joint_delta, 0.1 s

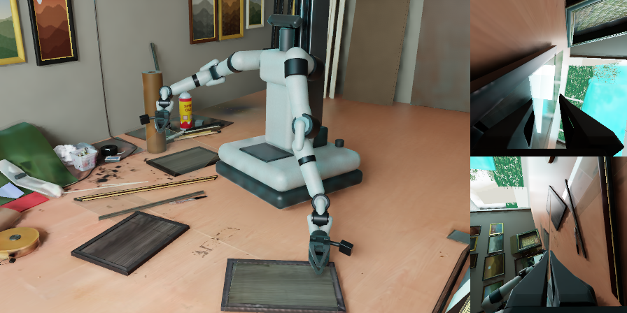R joints 1 74 0 -78 106 67 -44, 399 -386 261, 54 77 -34, -20 -28 -94, 2. L joints -20 17 110 -17 29 19 -37, 331 605 45, 64 69 -33, 23 24 94, 36. Camera 1256 1504 883, -52 -78 -34, -83 56 0

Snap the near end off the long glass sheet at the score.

R500500500500500500500498 L505496502498499502468464
